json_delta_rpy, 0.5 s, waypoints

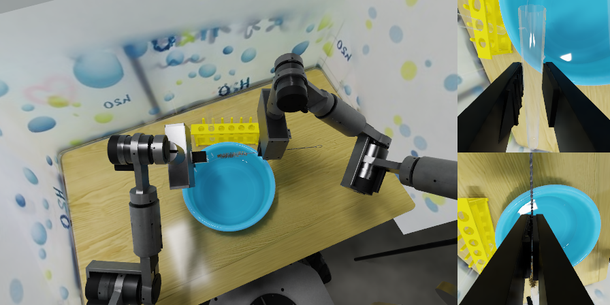R 423 -113 186, -7 9 -99, -93 35 10, 2. L 485 78 160, 29 -15 -95, -90 28 -32, 19. Camera 164 99 891, 38 -16 -91, -40 -92 0

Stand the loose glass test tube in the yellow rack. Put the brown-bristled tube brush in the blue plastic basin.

{"right": {"position": {"x": 6.0, "y": 26.2, "z": 0.2}, "rotation": {"roll": -0.2, "pitch": -0.2, "yaw": -0.3}, "grip": 0.01}, "left": {"rotation": {"roll": 0.0, "pitch": 0.0, "yaw": -0.1}, "grip": 0.22}}
